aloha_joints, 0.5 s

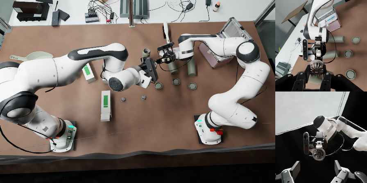R joints -37 66 59 -114 51 84 -82, 342 -165 334, -60 58 56, 16 77 -62, 79. L joints -39 1 -29 -120 76 161 -47, 290 -116 380, 59 -58 -57, -79 -28 -54, 32. Camera -217 7 1226, 38 -2 -93, -5 -100 1
[-0.673, 0.025, -0.501, -2.100, 1.329, 2.806, -0.822, 0.36, -0.644, 1.144, 1.022, -1.996, 0.899, 1.461, -1.432, 0.87]

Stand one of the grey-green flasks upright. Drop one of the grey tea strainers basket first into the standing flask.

[-0.677, 0.069, -0.503, -2.064, 1.351, 2.792, -0.828, 0.00, -0.648, 1.127, 1.043, -2.042, 0.931, 1.484, -1.436, 0.87]
